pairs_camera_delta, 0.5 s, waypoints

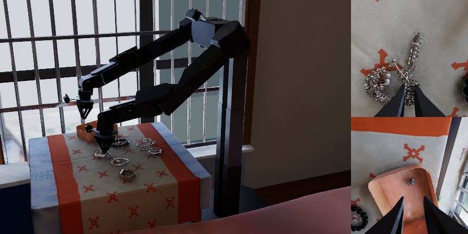R -460 -4 2018, -15 94 30, -44 -33 83, 27. L -322 154 1845, -10 92 39, 40 -32 86, 11. Base. Camera 795, 0 -94 -34

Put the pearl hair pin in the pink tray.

R: position x=+26 y=+23 z=-56 rotation rx=-4.0 ry=+13.2 rz=+6.0 grip=+1 | L: position x=+10 y=-39 z=-48 rotation rx=-0.5 ry=-0.8 rz=+0.4 grip=-7 | base forward=+0 left=+0 turn_left=+0.0
